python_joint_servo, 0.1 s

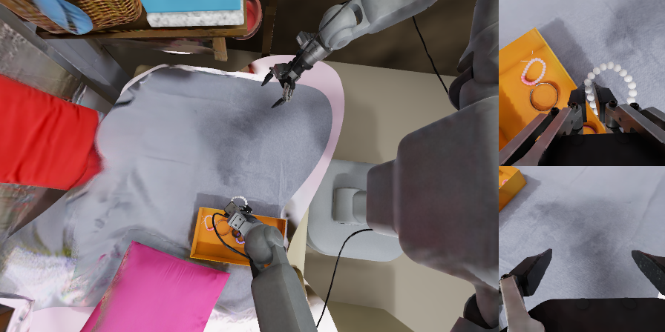R joints 17 -10 -74 118 71 -24 -10, 417 -333 235, 55 33 -77, 50 -86 -1, 100. L joints -22 -47 89 -105 -109 23 -32, 482 100 111, 36 -23 -91, -51 -86 1, 10. Camera 421 86 915, 3 -21 -98, -99 -15 0
right.servo_j([0.292, -0.182, -1.296, 2.059, 1.245, -0.416, -0.183])
right.gripper.move(0.100)
left.servo_j([-0.379, -0.813, 1.551, -1.829, -1.899, 0.400, -0.554])
left.gripper.move(0.010)

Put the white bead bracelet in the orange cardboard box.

left.servo_j([-0.385, -0.731, 1.551, -1.789, -1.931, 0.383, -0.557])
left.gripper.move(0.000)
